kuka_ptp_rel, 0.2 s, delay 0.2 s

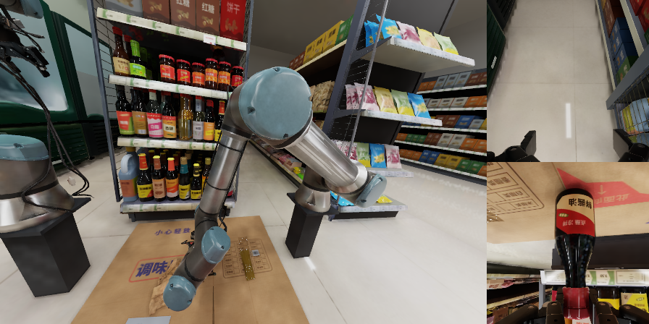R joints 186 -28 103 -110 -154 148, 60 -40 139, 93 -26 -25, 27 96 0, 28. L joints 110 -114 107 -110 -99 -163, 369 713 717, 48 0 -88, 0 -100 0, 88. Camera -461 -25 641, 92 -23 -31, -21 -97 10

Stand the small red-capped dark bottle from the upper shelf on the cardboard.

R: GRIP(0.0)
